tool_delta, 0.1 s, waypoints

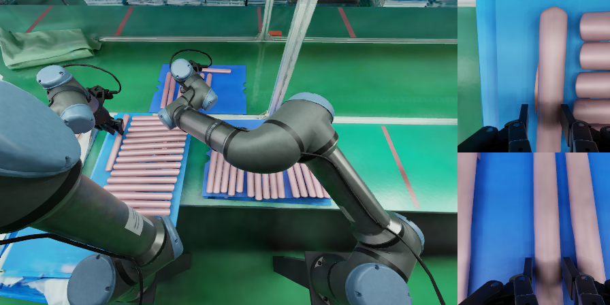R -166 714 711, 2 88 48, 100 0 -4, 32. L -483 658 445, 1 100 9, 100 0 -3, 34. Camera 733, -1 89 46, 100 1 0

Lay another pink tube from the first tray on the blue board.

R499500499500500500501 L500498504500500501499
